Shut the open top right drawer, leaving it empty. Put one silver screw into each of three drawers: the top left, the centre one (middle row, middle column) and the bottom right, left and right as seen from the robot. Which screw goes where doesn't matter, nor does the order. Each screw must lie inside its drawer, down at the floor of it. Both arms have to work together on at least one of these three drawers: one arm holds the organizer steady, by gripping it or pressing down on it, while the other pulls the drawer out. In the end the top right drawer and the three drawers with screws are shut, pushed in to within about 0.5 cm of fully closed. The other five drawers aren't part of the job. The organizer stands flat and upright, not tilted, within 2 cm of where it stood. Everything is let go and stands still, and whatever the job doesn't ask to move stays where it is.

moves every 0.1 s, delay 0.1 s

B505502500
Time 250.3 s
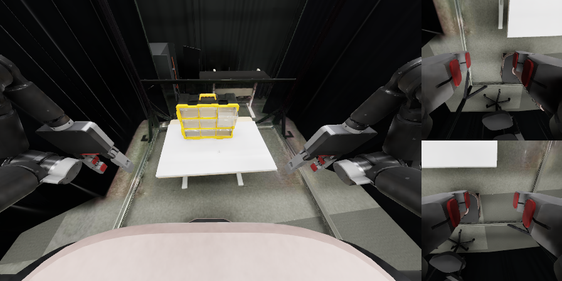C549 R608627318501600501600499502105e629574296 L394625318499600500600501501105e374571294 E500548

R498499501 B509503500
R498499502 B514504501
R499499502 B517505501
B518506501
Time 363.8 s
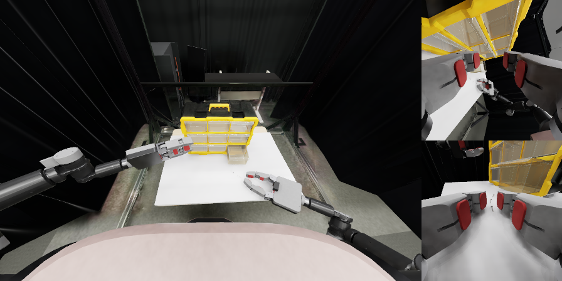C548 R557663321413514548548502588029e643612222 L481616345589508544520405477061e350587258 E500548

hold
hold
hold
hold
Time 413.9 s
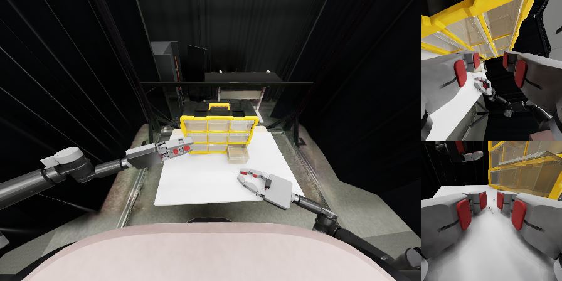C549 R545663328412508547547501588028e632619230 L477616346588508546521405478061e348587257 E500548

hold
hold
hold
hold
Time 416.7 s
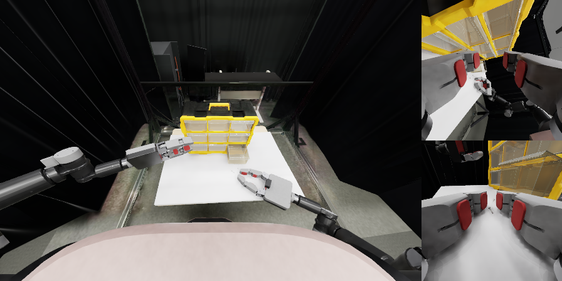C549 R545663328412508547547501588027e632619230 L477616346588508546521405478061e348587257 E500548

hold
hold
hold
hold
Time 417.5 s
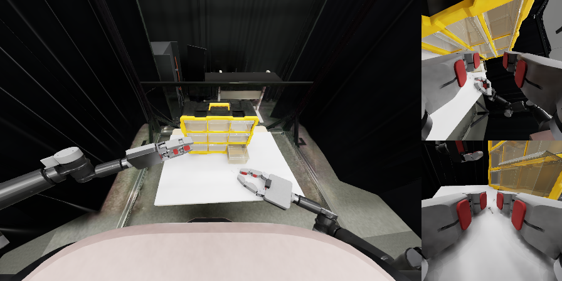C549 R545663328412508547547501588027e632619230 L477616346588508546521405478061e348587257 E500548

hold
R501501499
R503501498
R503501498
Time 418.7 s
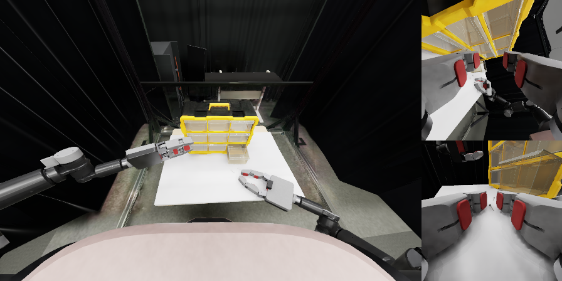C549 R547664327412508547547502588027e632618229 L477616346588508546521405478061e348587257 E500548

R501501502
R501500502500500500494
R501501502
R501501502
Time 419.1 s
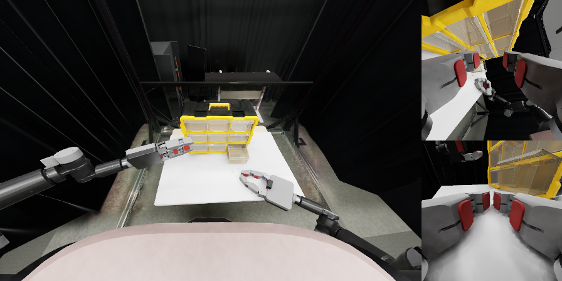C549 R547664327412508547547502588020e632619230 L477616346588508546521405478061e348587257 E500548

R501501502
R501500502
hold
R501501501
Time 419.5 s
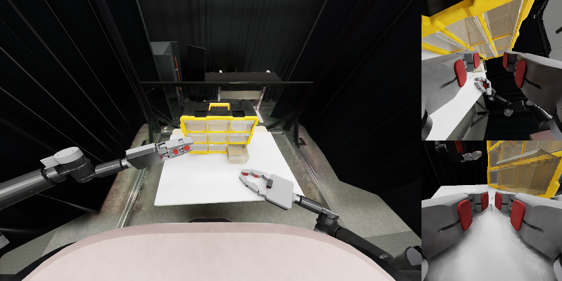C549 R547664328412508547547502588022e632619231 L477616346588508546521405478061e348587257 E500548

R500502500
R500502500
R500502500
R500502500
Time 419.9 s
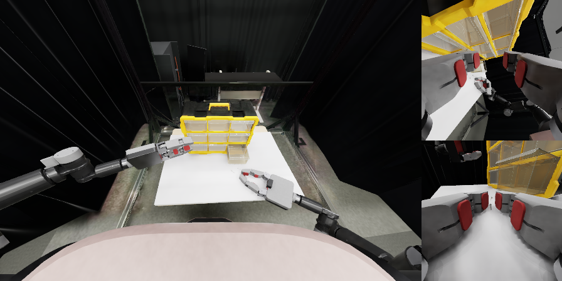C549 R547664328412508547547502588022e632619231 L477616346588508546521405478061e348587257 E500548

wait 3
R500500501
R499500501
R499500501
R499499502
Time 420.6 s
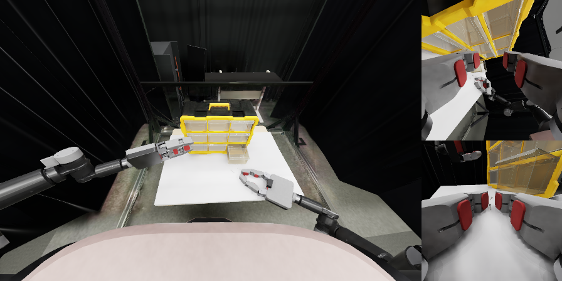C549 R547664329412508547547502588022e632619232 L477616346588508546521405478061e348587257 E500548

R499500501
R500502500
R500503500
R500503500
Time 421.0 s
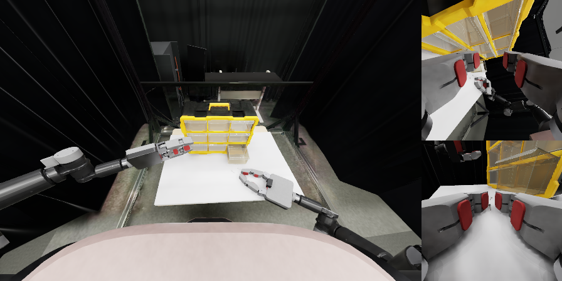C549 R547664329412508547547502588022e632619232 L477616346588508546521405478061e348587257 E500548

hold
hold
hold
hold
R499501501500500499493
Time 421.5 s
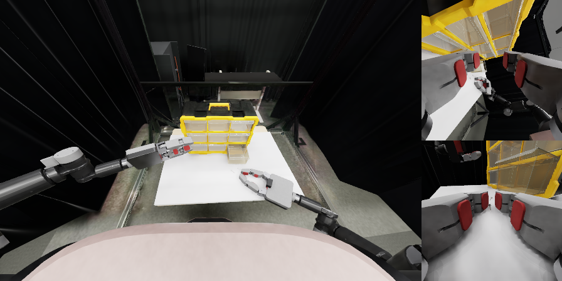C549 R547664329412507547547502588022e632619232 L477616346588508546521405478061e348587257 E500548

R499501501500500499493
R499501500500500500495
hold
hold
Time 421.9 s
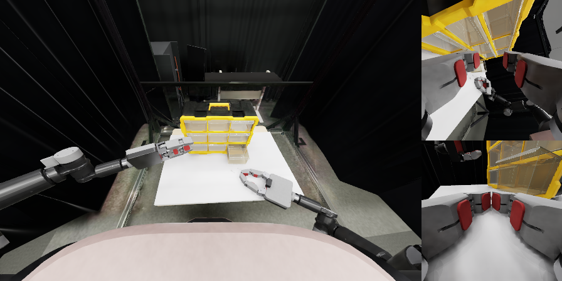C549 R546664329412508547547502588008e632619232 L477616346588508546521405478061e348587257 E500548

hold
hold
hold
hold
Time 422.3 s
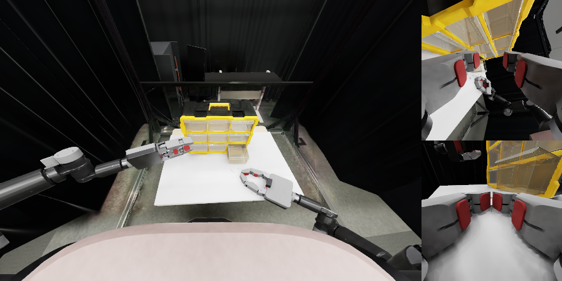C549 R547664330412508547547501588008e632619232 L477616346588508546521405478061e348587257 E500548

hold
R500500500
R500498500
R500497500
R500498500
R500497500
R500495500
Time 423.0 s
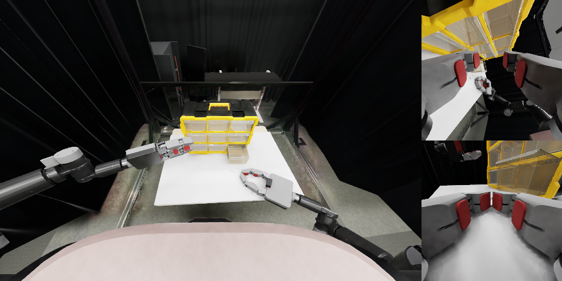C549 R547664329412508547547501588008e632619231 L477616346588508546521405478061e348587257 E500548

R500494500
R500494500
R500497500
hold
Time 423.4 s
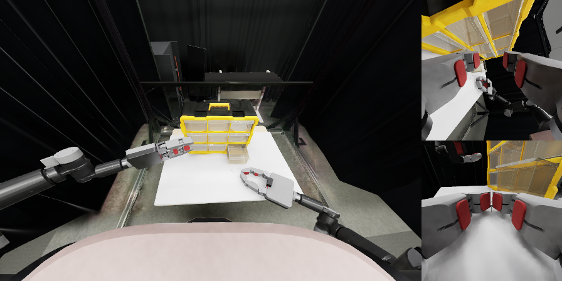C549 R546661329412508547547501588008e633618230 L477616346588508546521405478061e348587257 E500548

hold
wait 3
R501501499500500499500
R501500499500499498500
R501500499
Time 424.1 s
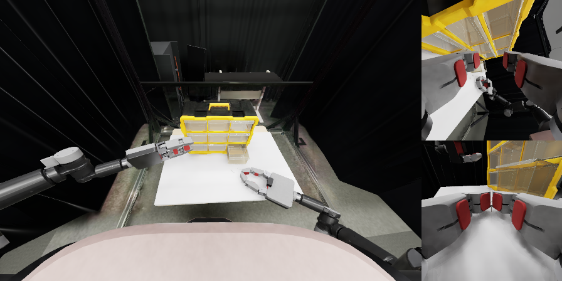C549 R547661329412509547547501588008e634618229 L477616346588508546521405478061e348587257 E500548

R501501499500499497500
R502501499500499496500
R502500499501499496500
R503500498500499496500
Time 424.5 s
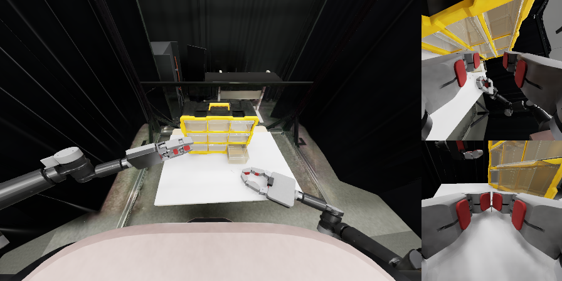C549 R547661329412513545546498589008e636616229 L477616346588508546521405478061e348587257 E500548

R503500498500498496500
R503500498501498495500
R503500498501499495500
R502500497500498496500
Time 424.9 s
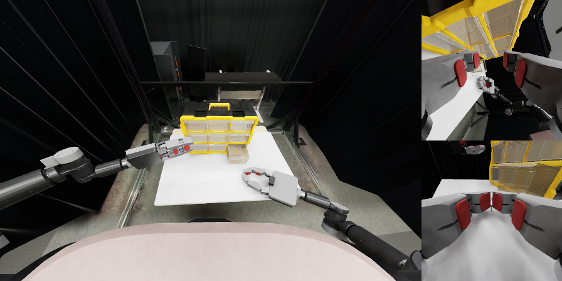C549 R549661328412518544544495590008e639614228 L477616346588508546521405478061e348587257 E500548

R503501497500498496500
R503501498500499495500
R503500498500498495500
R503500498501498495500
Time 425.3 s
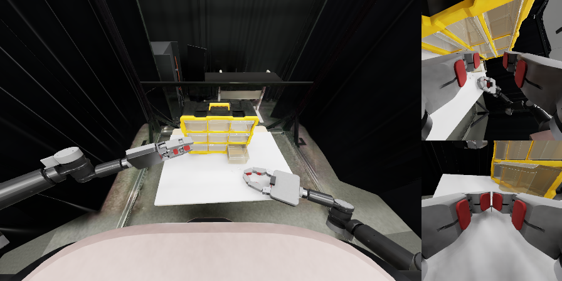C549 R550661327412524542541492591008e643612227 L477616346588508546521405478061e348587257 E500548

R503500498501499495500
R503500497500498495500
R503501497500498495500
R503501498501498495500
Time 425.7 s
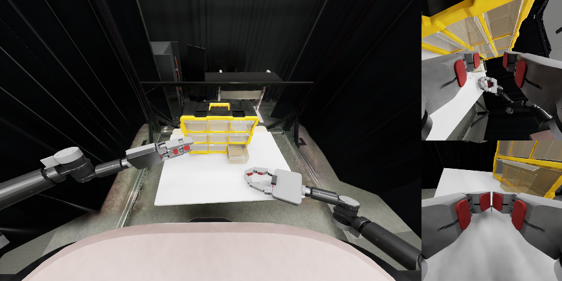C549 R551661326413530540538489592008e646609227 L477616346588508546521405478061e348587257 E500548

R503500498500498495500
R503500498500499495500
R503500497501499495500
R503501497500498495500e512489504
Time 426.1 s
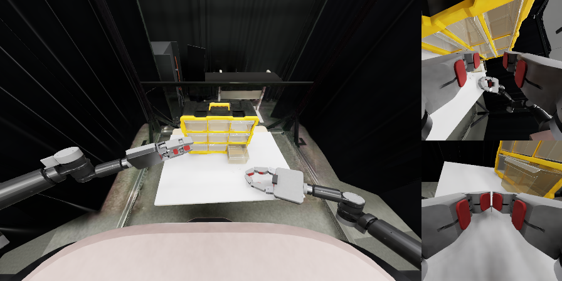C549 R553661325415536538535485592008e650605228 L477616346588508546521405478061e348587257 E500548

R503501498500498495500e513488506
R503501497500498495500
R503501497500498495500
R503501498501498495500
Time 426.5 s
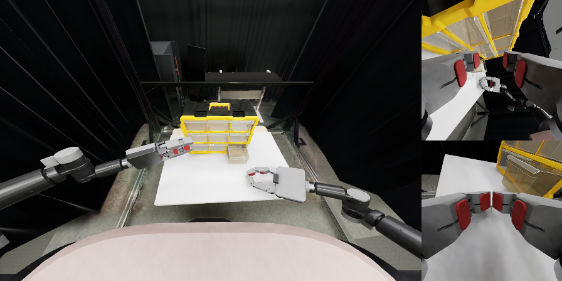C549 R554661325417542536532483593008e655601230 L477616346588508546521405478061e348587257 E500548

R503500498501498495500
R503500498500499495500
R503501498500499495500
R502501498500499497500
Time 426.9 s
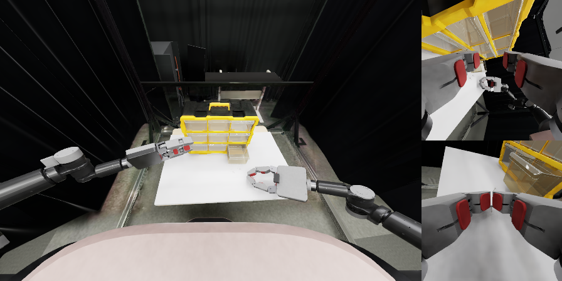C549 R556661324420548535529480594008e658597232 L477616346588508546521405478061e348587257 E500548

R502500498500499497500
R502501498500499497500
R502501499501498497500
R502501499501499497500
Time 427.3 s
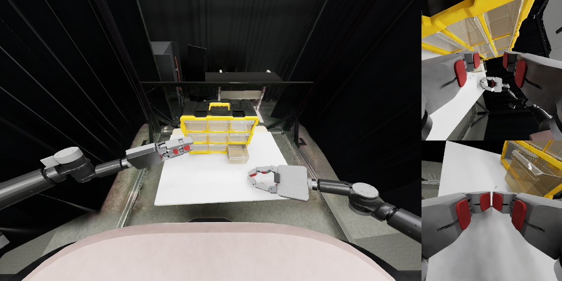C549 R557661323421552534526478594008e660593233 L477616346588508546521405478061e348587257 E500548

R502500499500499497500
R501501498500499497500
R502501499500499497500
R502500498500499497500
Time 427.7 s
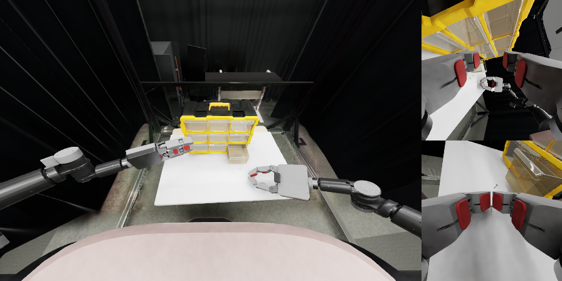C549 R557661323423555533524477594008e662591235 L477616346588508546521405478061e348587257 E500548

R502501498500499497500
R501501499500499497500
R501501499501499497500
R501500499
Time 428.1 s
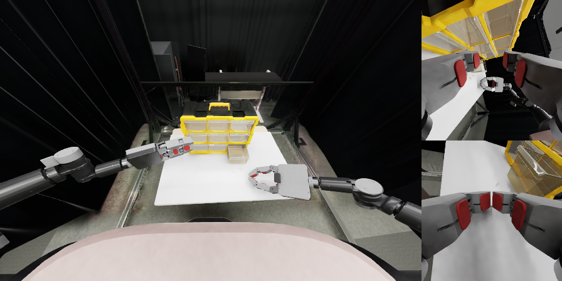C549 R558661323425558532522476595008e663587237 L477616346588508546521405478061e348587257 E500548

R501501499500499499500
R501501499
hold
Re502496503
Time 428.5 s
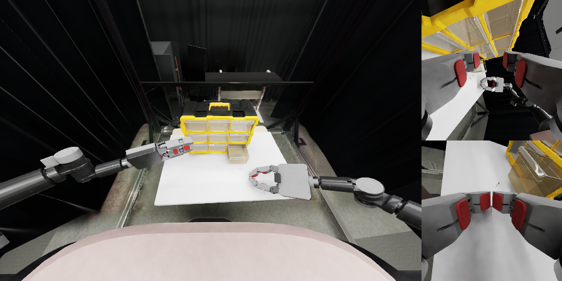C549 R558661322426559532520475595008e664586238 L477616346588508546521405478061e348587257 E500548

Re502496503
hold
hold
hold
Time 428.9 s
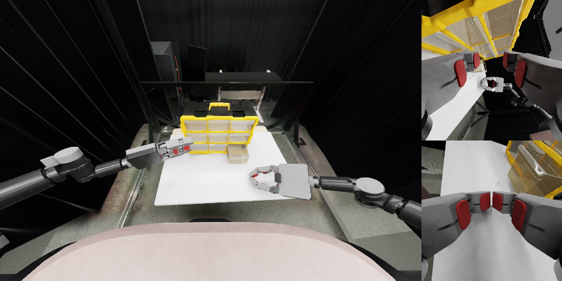C549 R559661322426559532521475595008e665585238 L477616346588508546521405478061e348587257 E500548

Re500497502 L500497500e499496500
Re500496502 L499495500e499493500
Re498497501 L500494500e500493499
Re496497500 L500494500e501493499
Re495497499 L500493500e502491498
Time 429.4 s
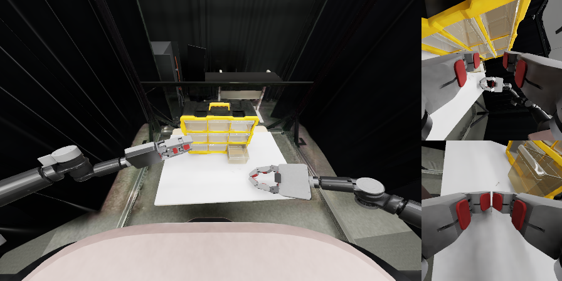C549 R559661322426559532521475595008e665584239 L477614346588508546521405478061e347585257 E500548

Re494497498 L500493500e503491497
Re493496498 L500493500e504491497
Re492495498 L500494500e505490496
R500497501e493493498 L500491500e504488497
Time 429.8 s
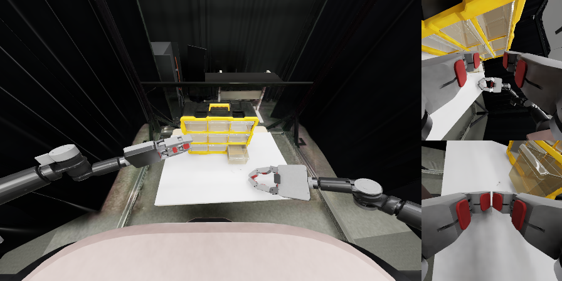C548 R562661319426559533523475594008e666584234 L481612345589508544520405477061e349583259 E500548

Re493495498 L500492500e504489497
Re492494498 L500492500e505489496
R500497501e493493498 L500490500e504488497
Re493494498 L500492500e503489497
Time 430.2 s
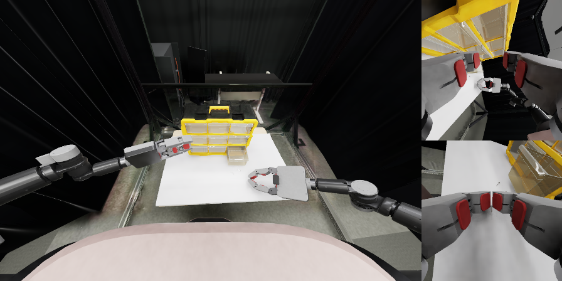C549 R558665318426559533522475594008e661587232 L477613344589508544520405477061e345584258 E500548

Re492493498 L500493500e504489497
R499497500e493493498 L500491500e503489497
Re493495498 L500492500e503490497
R499497500e494494499 L500491500e502489498
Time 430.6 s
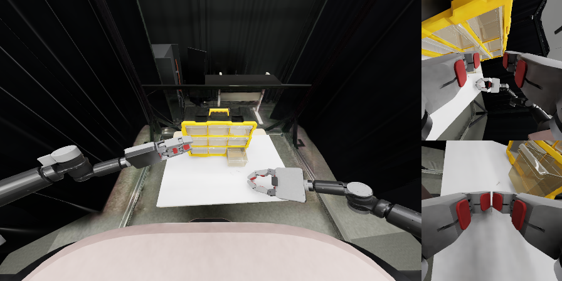C549 R557669320426559532522475594008e660590235 L476613345589508545520405477061e345584258 E500548

Re494495499 L500492500e502491498
Re493494499 L500492500e503490498
R500497501e494494499 L500491500e502489498
Re494495499 L500492500e502491498
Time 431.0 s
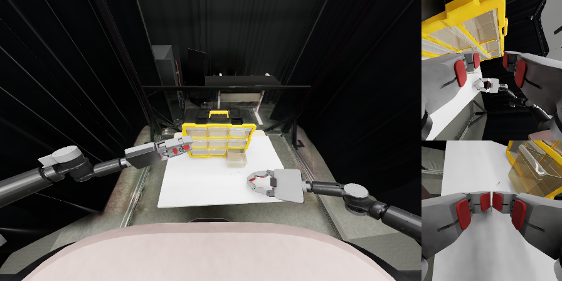C549 R555674320426559532521475595008e657593234 L474615344589508545520405478061e344586256 E500548

Re493494499 L500492500e503490498
R499497500e494494499 L500491500e502489499
Re495495499 L500492500e502491499
Re493494499 L500492500e502491498
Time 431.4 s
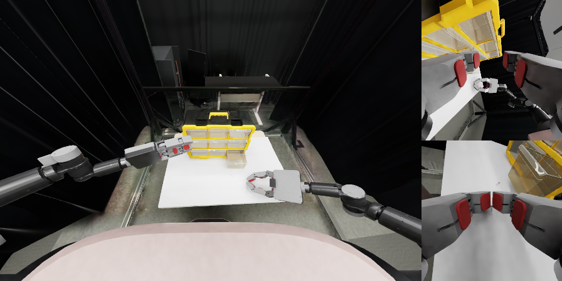C548 R557673321426559532521475594008e657592235 L475611345589508545520405478061e345582258 E500548

R500497500e494494499 L500491500e501490499
Re495496499 L500492500e501491499
Re493494499 L500492500e502491498
Re492493499 L500492500e503490498
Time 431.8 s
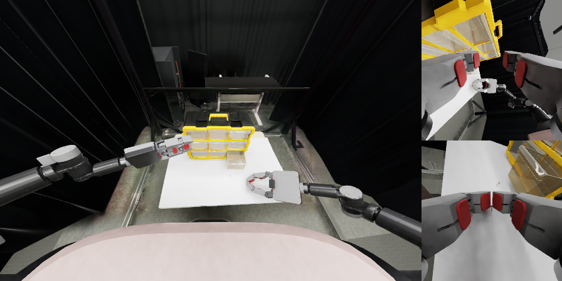C549 R558680319427559533523475594008e655598232 L476615345590508544520405477061e345586260 E500548

R500498501e493493500 L500491500e502489498
Re494494500 L500492500e502491499
R499497500e495494500 L500491500e501490499
Re495496499 L500492500e501492499
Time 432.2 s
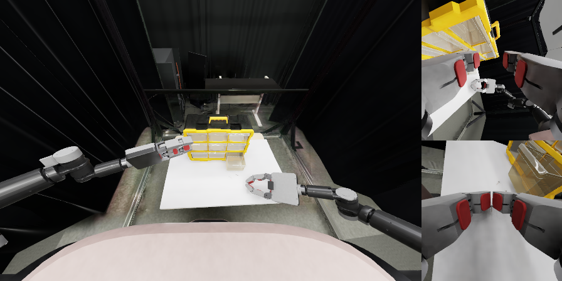C548 R560680322426559533522475594008e656596236 L478612348589508544520405477061e348583260 E500548

Re494495500 L500492500e501491499
Re493493500 L500492500e502490498
R500497501e494493500 L500491500e501490499
Re494495500 L500493500e501492499
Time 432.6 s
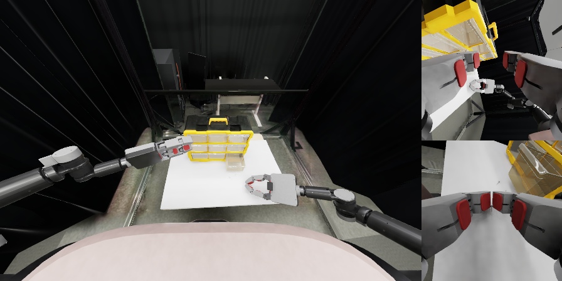C548 R558684321427559533522475594008e652599234 L476613347589508544520405477061e345583261 E500548

Re493494500 L500493500e502491498
R500497501e494494500 L500490500e501490499
Re495495500 L500492499e501491499
Re493494500 L500492500e502491499
